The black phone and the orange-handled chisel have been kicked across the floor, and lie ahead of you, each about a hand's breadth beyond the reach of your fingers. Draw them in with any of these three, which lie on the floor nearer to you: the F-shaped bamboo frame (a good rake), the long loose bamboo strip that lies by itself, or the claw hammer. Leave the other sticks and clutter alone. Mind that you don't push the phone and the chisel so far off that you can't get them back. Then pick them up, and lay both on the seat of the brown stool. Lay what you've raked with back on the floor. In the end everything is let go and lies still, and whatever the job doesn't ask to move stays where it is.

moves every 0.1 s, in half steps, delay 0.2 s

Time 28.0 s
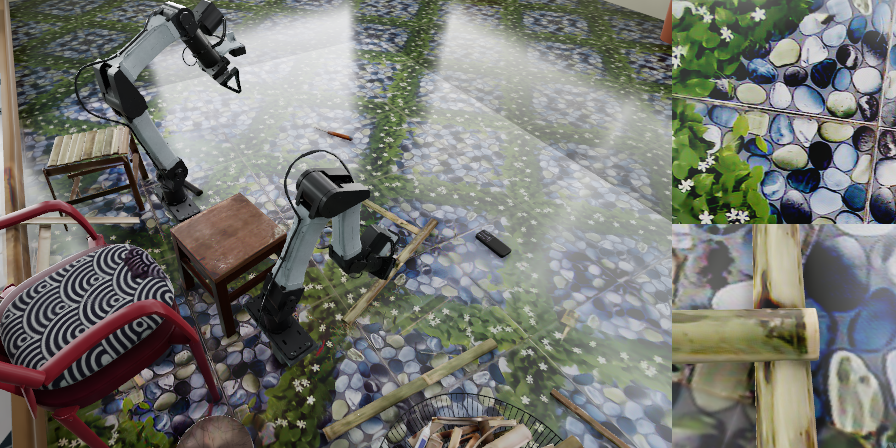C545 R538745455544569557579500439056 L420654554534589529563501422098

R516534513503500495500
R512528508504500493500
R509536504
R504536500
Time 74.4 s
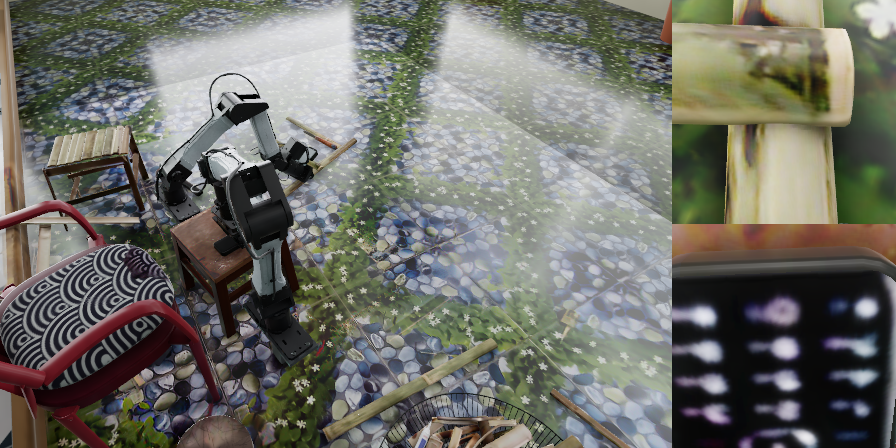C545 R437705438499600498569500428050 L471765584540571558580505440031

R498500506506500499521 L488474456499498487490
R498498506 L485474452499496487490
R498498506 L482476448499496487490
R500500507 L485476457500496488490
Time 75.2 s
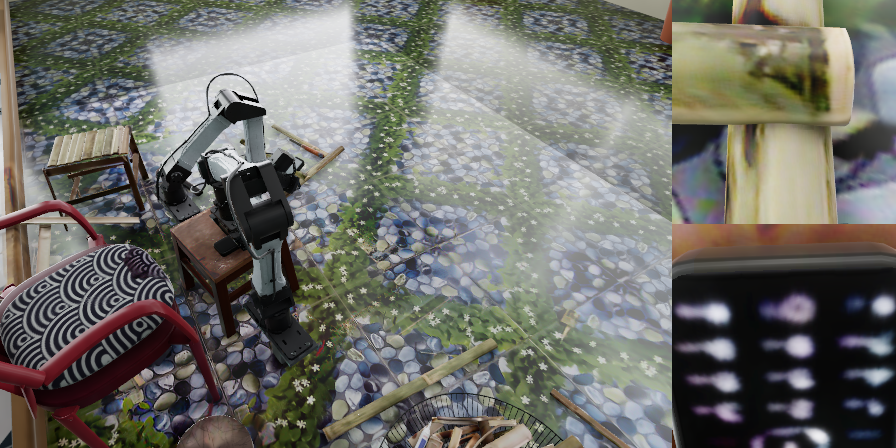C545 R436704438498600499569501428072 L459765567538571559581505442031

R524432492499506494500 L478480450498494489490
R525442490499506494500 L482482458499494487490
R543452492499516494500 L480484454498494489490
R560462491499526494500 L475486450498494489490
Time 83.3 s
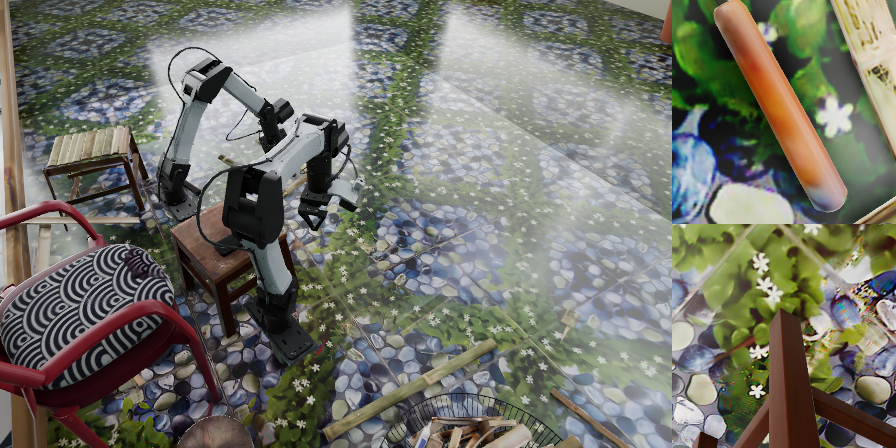C545 R491685441500600501477501403094 L444742586507596529589481541054

L476504501460462507500
L473504490464468508500
L476506478470478509500
L476504475473482509500
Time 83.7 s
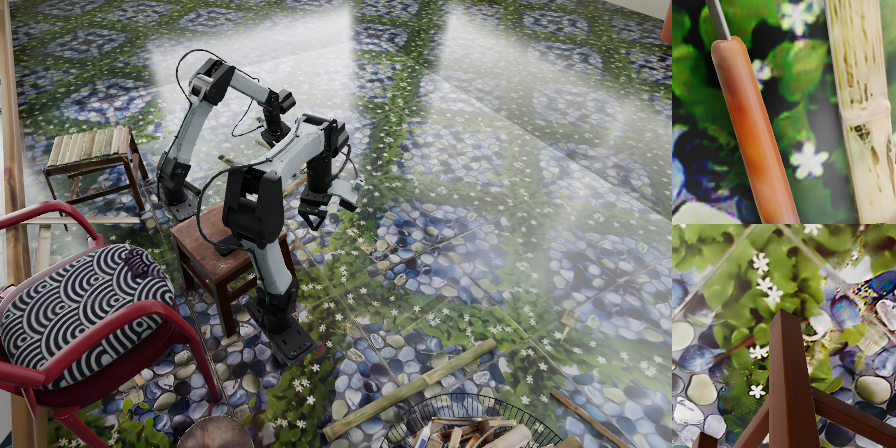C545 R491685441500600501477501403094 L444742594505598517578485561051

L481504478476484508500
L483500489477484506500
L481500492478482508500
L480500490477482506500
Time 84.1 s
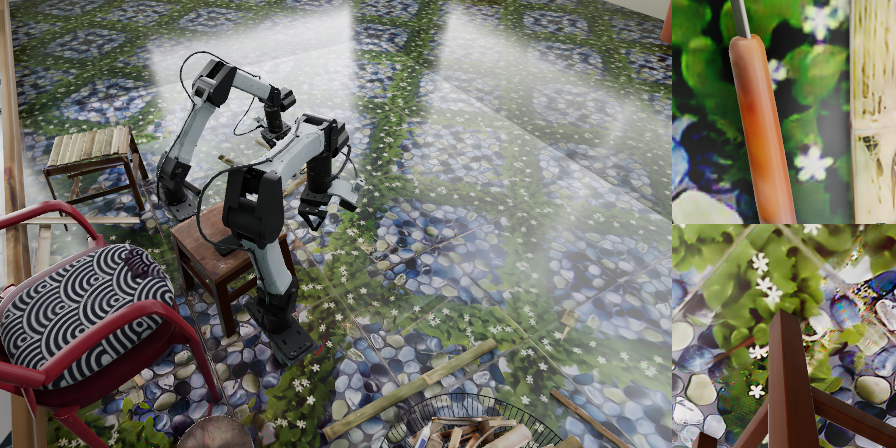C545 R491685441500600501477501403094 L444742595504599510572490568051

L481500485478484508500
L483502479480490509500
L483502475483494508500
L482502472486496507500
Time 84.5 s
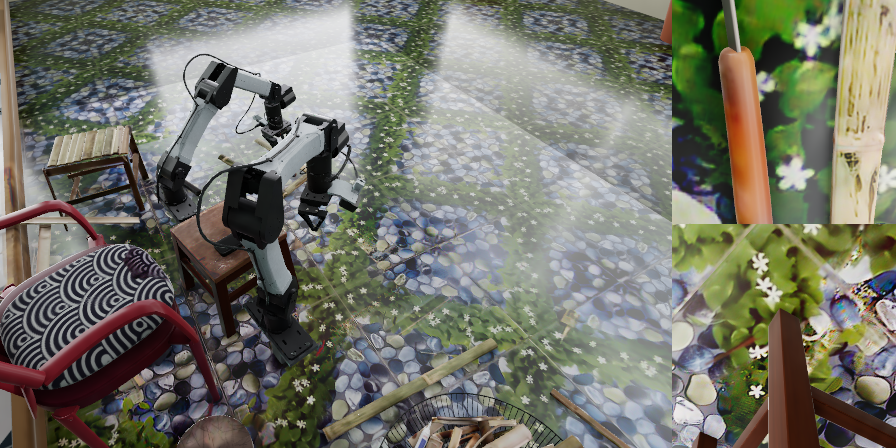C545 R491685441500600501477501403094 L444742598505600506567493574051

L484502473487496508500
L485502476487498508500
L485500476487498508500
L487500480490498508500
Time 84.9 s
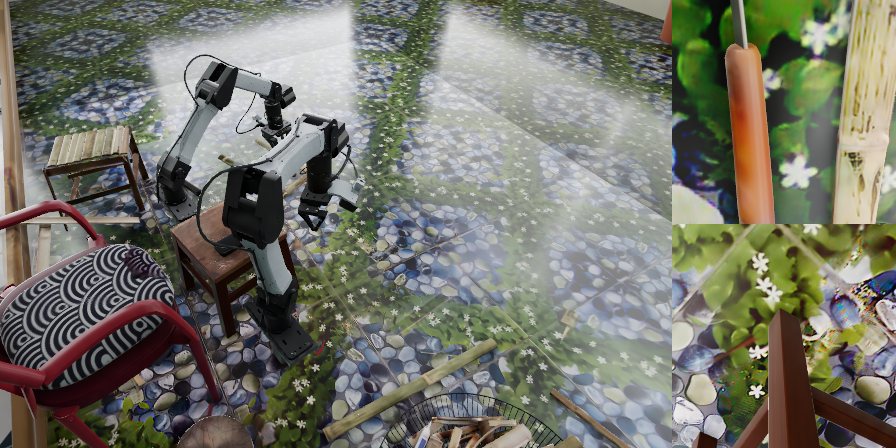C545 R491685441500600501477501403094 L443742598504600503566495575051

L489500484492498505500
L493500488
L496500495
hold
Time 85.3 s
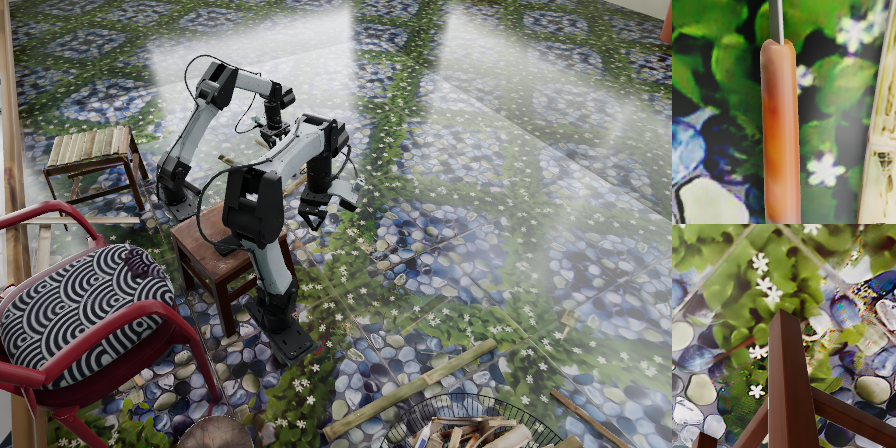C545 R491685441500600501477501403094 L442742595501600500565499576051

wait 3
L510522495
L520544491501498498500
L529564485501496498500
L531578477
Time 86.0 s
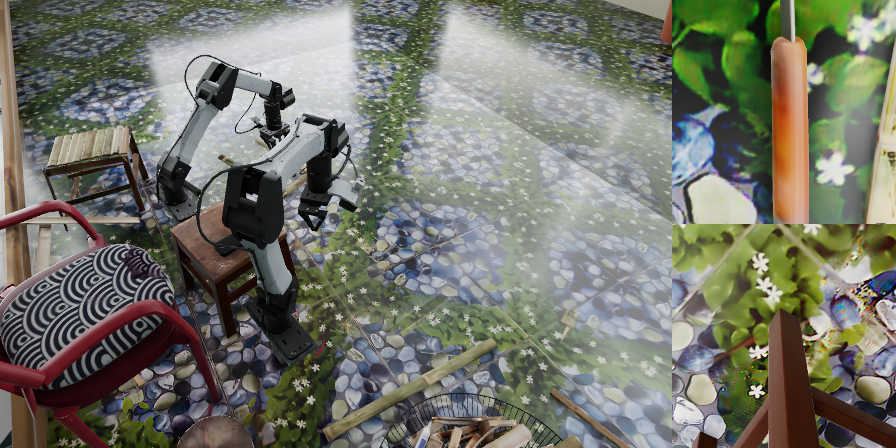C545 R491685441500600501477501403094 L442742595501600498565501576051

L529578478
L523570486
L515558495
L510548499
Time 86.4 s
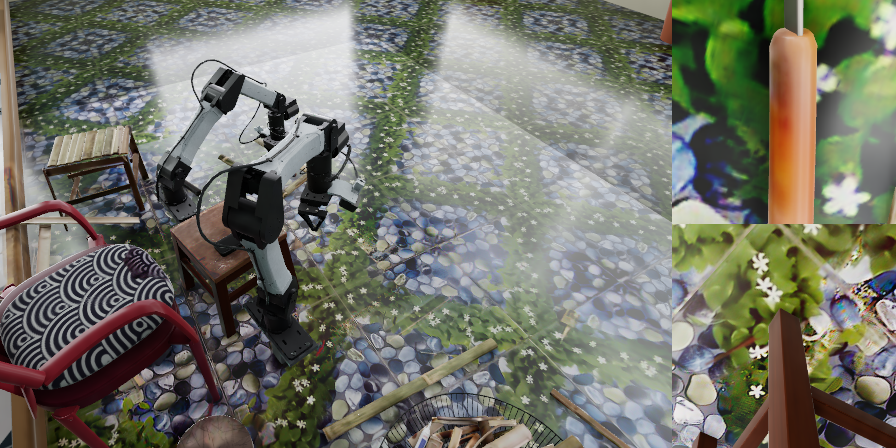C545 R491685441500600501477501403094 L444753592500600497563502578051

L507536497
L505532496
L503528495
L503530495
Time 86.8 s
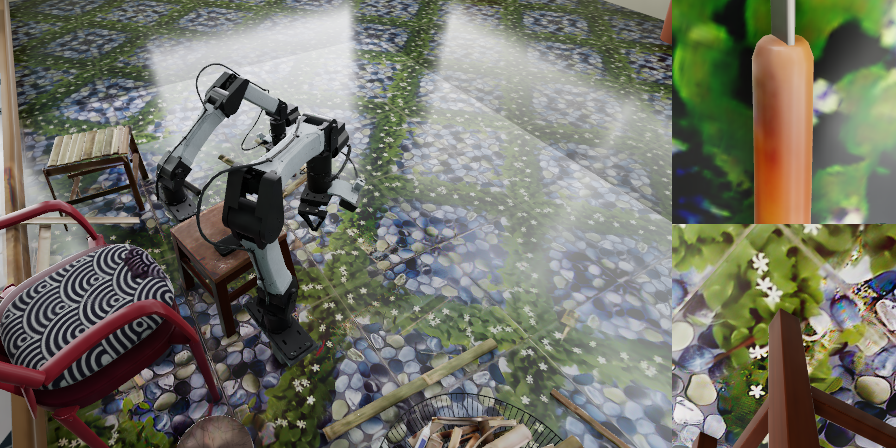C545 R491685441500600501477501403094 L445759593501600498563501578051

L503532492
L501528491
L503526492
L502524494
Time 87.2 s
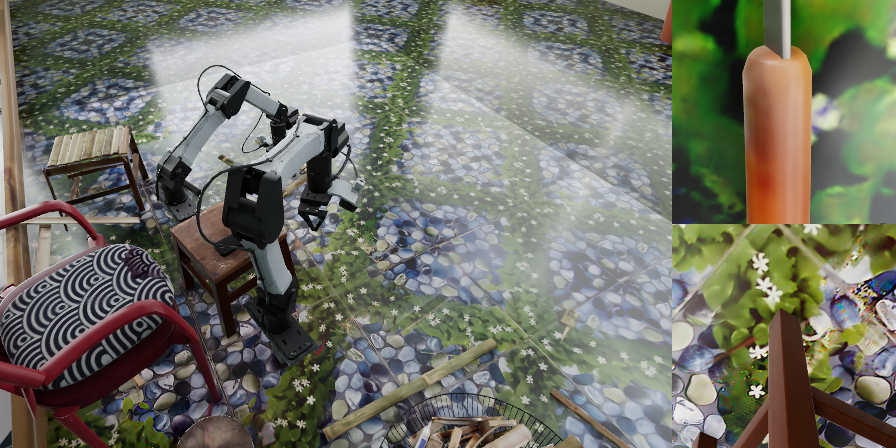C545 R491685441500600501477501403094 L445762593501600498563500578051

L503520492
L501518491
L501514491
L501512491
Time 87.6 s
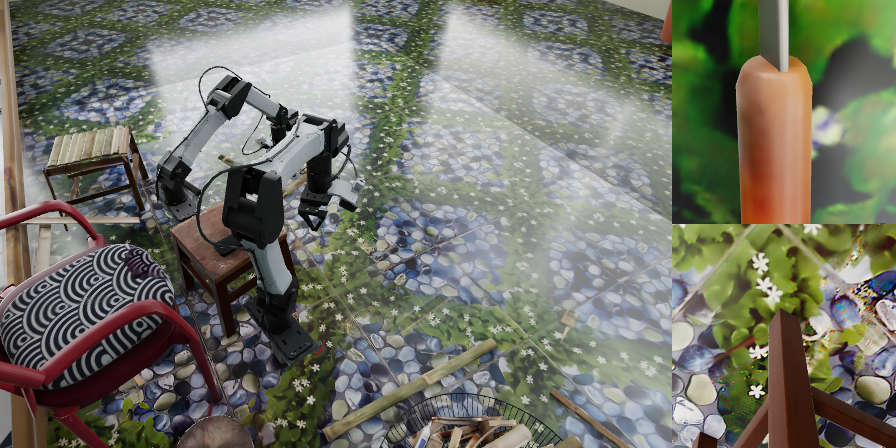C545 R491685441500600501477501403094 L446764593502600499563500578051

L501512491
L500512493
L502508494
L503504495
